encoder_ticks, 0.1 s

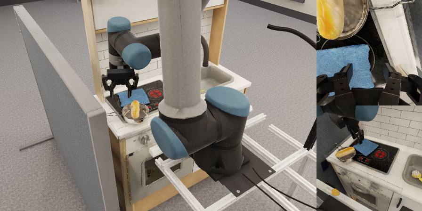R joints -182 -82 136 -152 -90 -159, 423 118 110, 13 0 -99, 39 92 5, 53. Camera -386 464 692, 68 -44 -59, -54 -84 0
-26,1118,3599,319,1028,238,53

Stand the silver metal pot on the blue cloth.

-4,1080,3608,353,1025,433,53
